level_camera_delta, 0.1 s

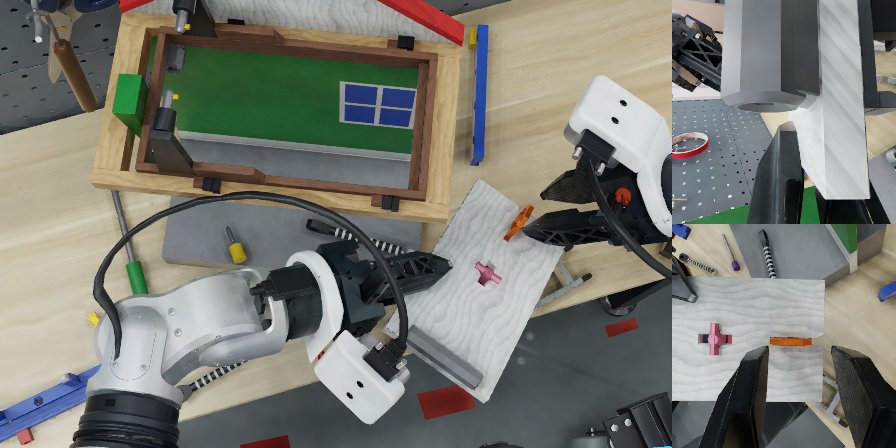R 159 663 190, -68 73 5, 46 38 80, 36. L 73 657 144, 88 40 27, -33 91 -27, 7. Camera 791, 0 96 26, 100 0 0

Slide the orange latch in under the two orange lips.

R512486499499500502501 L500500500500500500493
